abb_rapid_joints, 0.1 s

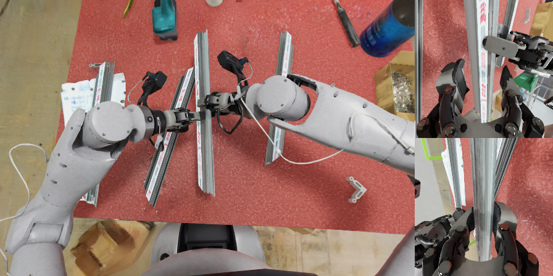R joints 25 -52 -27 -98 75 20 20, 474 -1 125, 26 68 -68, 1 -71 -71, 29. L joints 44 -60 -57 -111 1 51 -65, 430 27 142, 26 -68 -68, 1 -71 71, 53. Camera 234 -2 753, 22 -1 -97, -4 -100 0
T_ROB_R: MoveAbsJ [24.7,-52.2,-27.3,-97.9,74.9,20.4,19.8], vmax, fine, tool0;
T_ROB_R: g_MoveTo 29.5;
T_ROB_L: MoveAbsJ [43.8,-59.5,-57.4,-110.6,1.0,51.5,-65.4], vmax, fine, tool0;
T_ROB_L: g_MoveTo 52.9;

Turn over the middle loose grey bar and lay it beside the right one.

T_ROB_R: g_MoveTo 15.4;
T_ROB_L: MoveAbsJ [44.2,-60.5,-56.7,-110.1,1.4,51.1,-64.7], vmax, fine, tool0;
T_ROB_L: g_MoveTo 51.6;
